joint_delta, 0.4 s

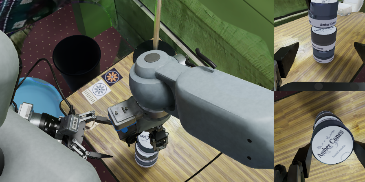R joints -117 -50 85 132 23 -20 -64, 269 -114 157, 0 0 -100, 51 86 0, 60. L joints 103 -40 -9 -136 -13 3 15, 221 -32 120, 44 -85 -27, -89 -46 0, 85. Camera 22 -237 960, 37 25 -89, 55 -83 0

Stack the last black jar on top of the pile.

R486490496509491487516490 L500500500500500500500501
